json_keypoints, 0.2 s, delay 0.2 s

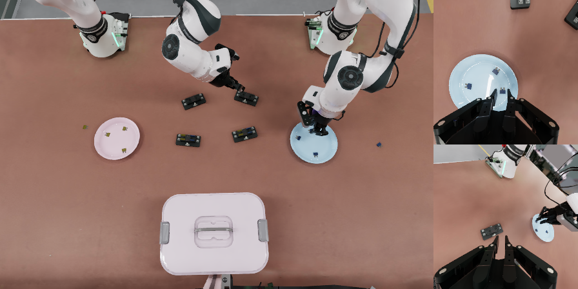R 313 89 145, -13 60 -79, 68 64 37, 18. L 433 380 39, 0 0 -100, -98 -21 0, 28. Camera 869 28 1034, -35 -3 -94, -1 100 -2
{"right": {"points": [328.2, 17.6, 240.5, 299.6, 77.0, 138.4, 325.6, 101.2, 152.4]}, "left": {"points": [433.1, 380.5, 159.2, 409.1, 375.2, 39.3, 456.4, 385.3, 39.2]}}

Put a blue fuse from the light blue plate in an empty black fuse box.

{"right": {"points": [329.4, 22.6, 241.4, 301.1, 82.8, 139.7, 327.1, 106.8, 153.8]}, "left": {"points": [433.0, 380.5, 159.6, 409.4, 375.2, 39.6, 456.2, 385.2, 39.5]}}
